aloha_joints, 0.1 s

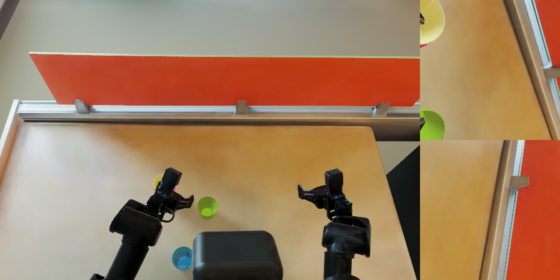R joints 10 -11 -16 -116 8 46 36, 468 -341 174, 80 21 -56, 27 -96 2, 107. L joints 2 19 -16 -126 9 71 -12, 437 129 162, 61 -35 -71, -50 -87 -1, 95. Camera -26 55 1337, 49 -3 -87, -1 -100 2
[0.032, 0.328, -0.271, -2.198, 0.164, 1.245, -0.208, 0.89, 0.174, -0.184, -0.278, -2.019, 0.132, 0.798, 0.636, 1.00]

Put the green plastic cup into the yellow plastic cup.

[0.088, 0.284, -0.323, -2.235, 0.141, 1.245, -0.149, 0.90, 0.174, -0.184, -0.278, -2.019, 0.132, 0.798, 0.636, 1.00]
